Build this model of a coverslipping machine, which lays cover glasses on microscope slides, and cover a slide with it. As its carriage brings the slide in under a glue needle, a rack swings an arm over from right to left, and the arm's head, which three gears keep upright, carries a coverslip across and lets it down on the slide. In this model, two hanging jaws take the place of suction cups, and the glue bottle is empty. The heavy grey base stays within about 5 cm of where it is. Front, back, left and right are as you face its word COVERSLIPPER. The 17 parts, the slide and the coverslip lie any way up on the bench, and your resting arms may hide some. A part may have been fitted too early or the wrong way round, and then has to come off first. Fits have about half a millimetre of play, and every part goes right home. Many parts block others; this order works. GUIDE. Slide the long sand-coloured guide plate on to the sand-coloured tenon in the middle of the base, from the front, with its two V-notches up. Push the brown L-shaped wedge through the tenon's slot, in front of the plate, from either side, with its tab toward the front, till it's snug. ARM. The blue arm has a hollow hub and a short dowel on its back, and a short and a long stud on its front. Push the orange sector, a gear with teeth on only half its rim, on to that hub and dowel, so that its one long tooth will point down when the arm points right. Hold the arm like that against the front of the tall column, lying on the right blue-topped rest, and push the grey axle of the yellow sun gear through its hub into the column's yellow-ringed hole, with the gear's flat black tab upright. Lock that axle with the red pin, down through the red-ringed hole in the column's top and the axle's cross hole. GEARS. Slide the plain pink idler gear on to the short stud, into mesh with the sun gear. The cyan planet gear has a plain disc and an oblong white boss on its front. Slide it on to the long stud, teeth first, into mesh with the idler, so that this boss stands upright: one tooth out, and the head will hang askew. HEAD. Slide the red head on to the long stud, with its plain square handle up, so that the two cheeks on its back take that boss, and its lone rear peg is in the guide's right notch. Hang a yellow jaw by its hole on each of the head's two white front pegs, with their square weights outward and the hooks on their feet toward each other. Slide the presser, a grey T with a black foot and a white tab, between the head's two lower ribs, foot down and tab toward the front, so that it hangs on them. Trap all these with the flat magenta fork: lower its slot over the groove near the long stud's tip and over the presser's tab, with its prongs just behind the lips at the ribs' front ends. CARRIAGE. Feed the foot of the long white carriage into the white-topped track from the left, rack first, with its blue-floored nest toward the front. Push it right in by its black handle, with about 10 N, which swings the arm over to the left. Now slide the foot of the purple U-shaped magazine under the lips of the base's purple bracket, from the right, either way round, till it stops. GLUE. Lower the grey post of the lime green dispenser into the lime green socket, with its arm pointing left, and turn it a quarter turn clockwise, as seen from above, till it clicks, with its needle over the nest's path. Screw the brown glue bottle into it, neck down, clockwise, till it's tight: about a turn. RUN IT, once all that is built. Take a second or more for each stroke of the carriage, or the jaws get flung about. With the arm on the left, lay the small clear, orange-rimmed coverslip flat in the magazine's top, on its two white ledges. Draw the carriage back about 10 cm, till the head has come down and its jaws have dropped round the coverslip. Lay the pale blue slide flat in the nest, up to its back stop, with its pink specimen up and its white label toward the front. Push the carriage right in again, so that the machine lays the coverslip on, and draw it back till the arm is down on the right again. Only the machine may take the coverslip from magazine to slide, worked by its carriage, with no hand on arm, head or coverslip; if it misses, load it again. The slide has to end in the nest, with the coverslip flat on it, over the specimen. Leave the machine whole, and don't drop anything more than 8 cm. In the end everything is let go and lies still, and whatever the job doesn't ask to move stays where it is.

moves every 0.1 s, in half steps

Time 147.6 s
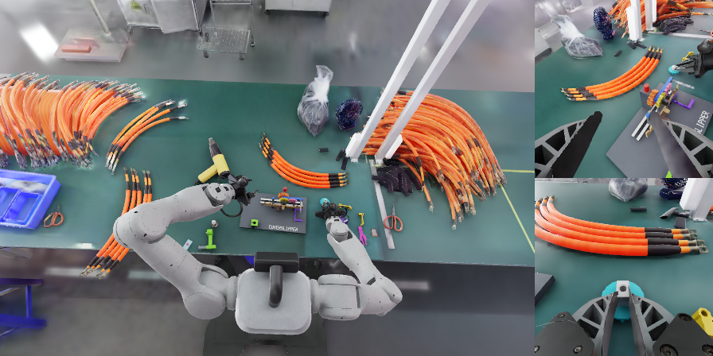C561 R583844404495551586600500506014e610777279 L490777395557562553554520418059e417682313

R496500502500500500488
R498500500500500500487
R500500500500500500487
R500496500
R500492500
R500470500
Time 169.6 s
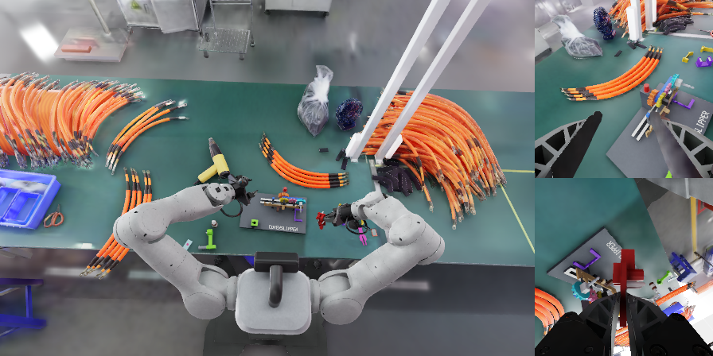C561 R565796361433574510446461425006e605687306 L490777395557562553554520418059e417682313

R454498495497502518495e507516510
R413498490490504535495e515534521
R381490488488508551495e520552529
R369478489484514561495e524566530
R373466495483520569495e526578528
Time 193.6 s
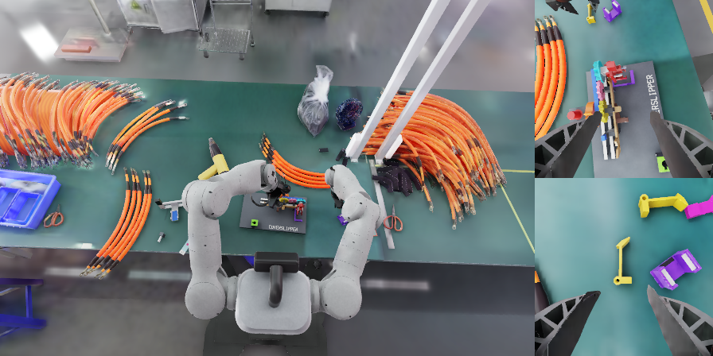C561 R601836398525597495484499401059e585723339 L523797384538592500477509403059e457688336

R500512502500500500487
R504524500500500500487
R508532497500500500493
R506524500
R506524500500500500491
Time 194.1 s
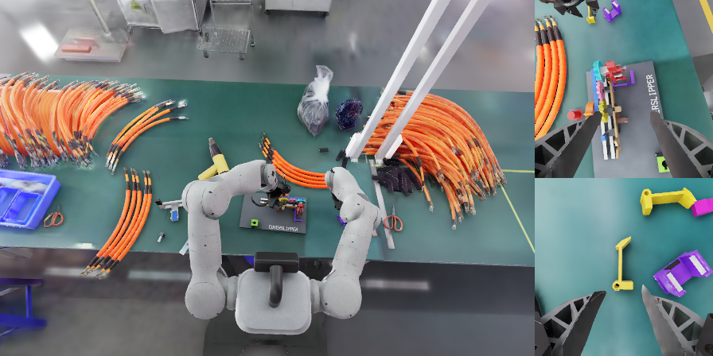C561 R602841398526597495484500401044e585727340 L523797384538592500477509403059e457688336

R506528500500500500491
R504524498
R502518500
R502516502
R502514500
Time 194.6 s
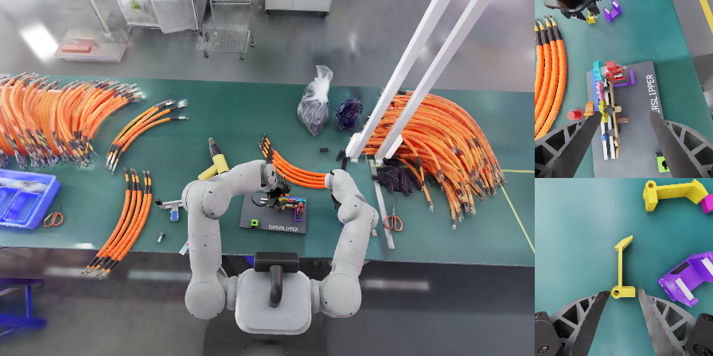C561 R603846397526596495484499401038e584731340 L523797384538592500477509403059e457688336

R502512500
R500508502
R500504500
R498502500500498502463
R500502500500498502463
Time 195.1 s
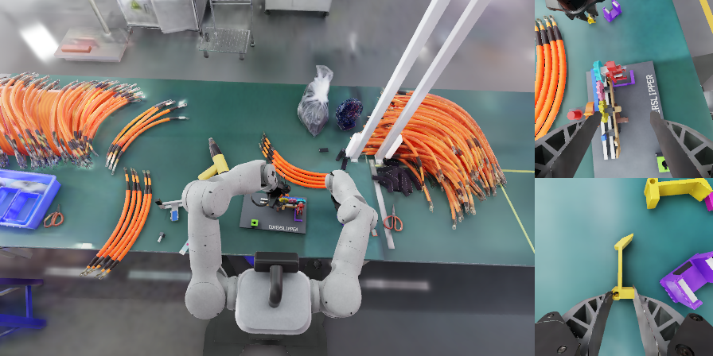C561 R603847397525597495485499401025e584732340 L523797384538592500477509403059e457688336

R502500500502500500476
R502500500502500500477
R500500498500500500477
R502496500
R502492500
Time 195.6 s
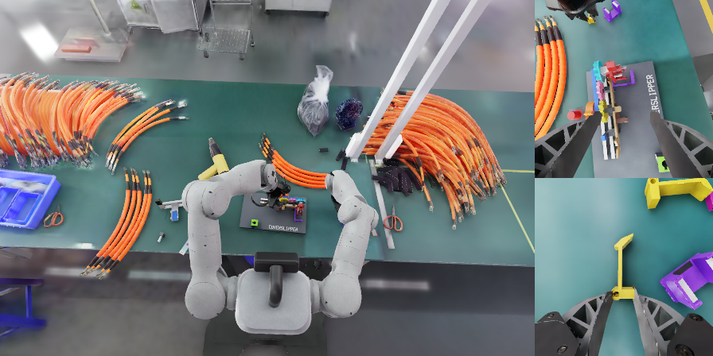C561 R603847397525597496485500401025e584732340 L523797384538592500477509403059e457688336

R502472500
R500454500
R502444502
R502446502
R502468502
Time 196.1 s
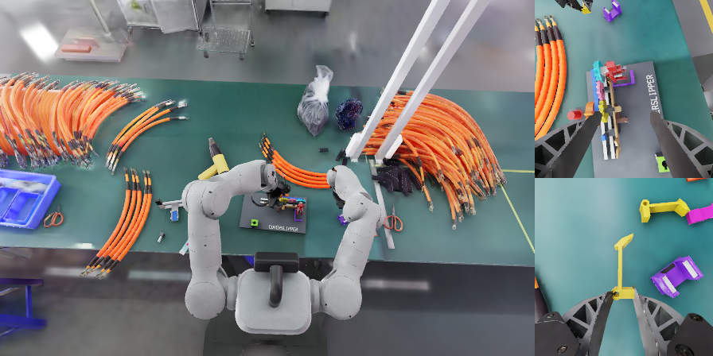C561 R603836398525597496485500401025e586723339 L523797384538592500477509403059e457688336

R502488500
R502498496
hold
hold
hold
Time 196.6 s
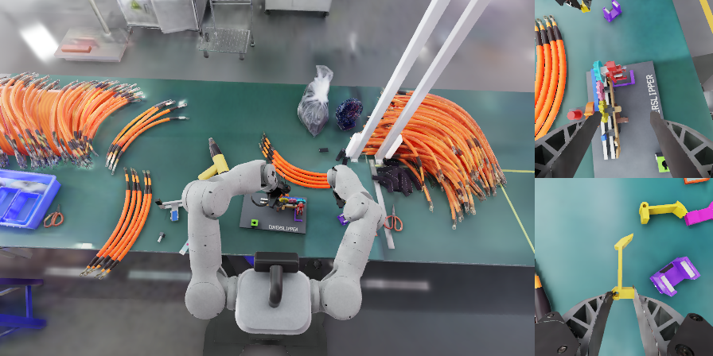C561 R603835397525597496485500401025e586722339 L523797384538592500477509403059e456688336

L498494504504502498500e488500499
L495480512512508493500e464500499
L492462523519516487500e437502494
L490450529523518484500e423504491
L490448529523514484500e427506489
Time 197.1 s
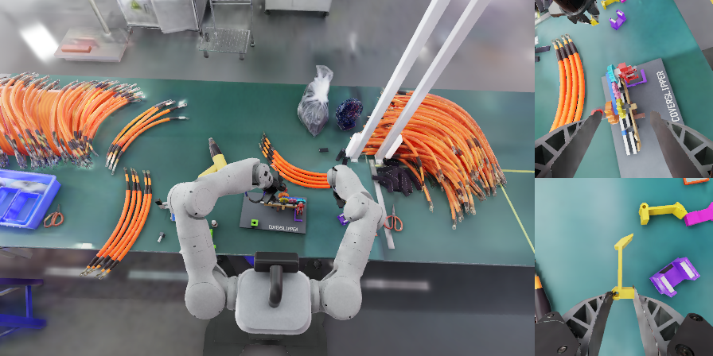C561 R603835397525597496485500401025e586722338 L521789390546589509467526409059e446688335

L495462518515510489500e451506491
L497482508506504496500e480502495
L502496500
hold
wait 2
R506498496500500502490e506496498
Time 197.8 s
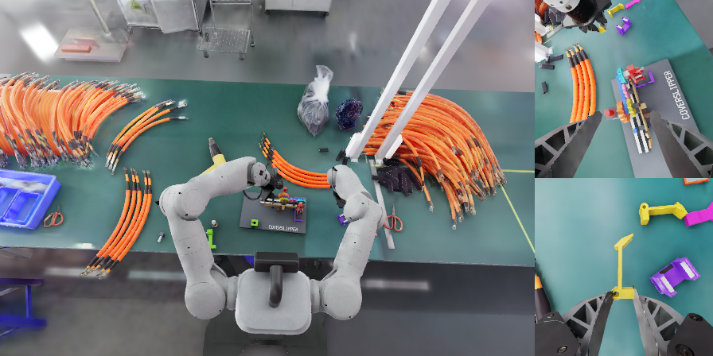C561 R603835397525597496485500401025e588721337 L520786391549587511465531412059e441689334

R517486485501500508490e523480486
R528474468499498516490e546462471
R529464450502496524490e563448452
R513462433502496534490e574440435
R484462421505496542490e579442418
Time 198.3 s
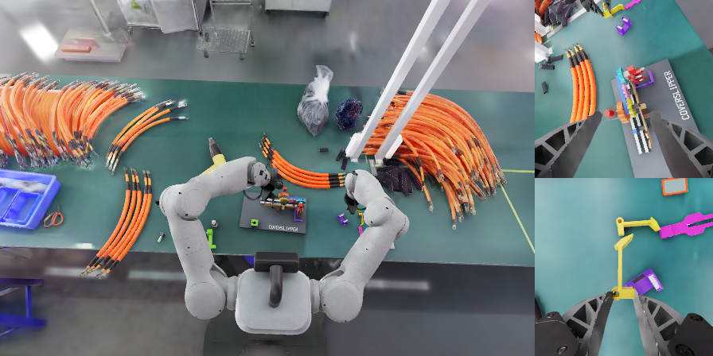C561 R608828385504600498488498401025e601711327 L520786391549586511465531412059e441689334

R452462419509496549490e578452408
R420460421512494555490e570466405
R401458433514492555490e560482408
R394456445513492549490e549494420
R407460462511494539490e534502440
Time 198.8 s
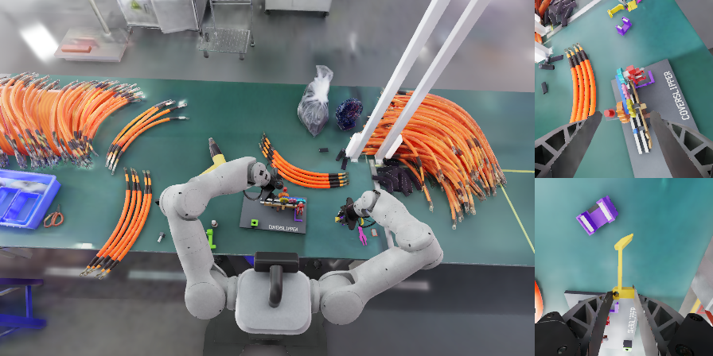C561 R586818368460591507493505400025e616705305 L520786391549586511465531412059e441689334

R440472480508496526490e520504465
R475488492503498510490e507500485
R494496498
hold
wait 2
R494500502e500502500
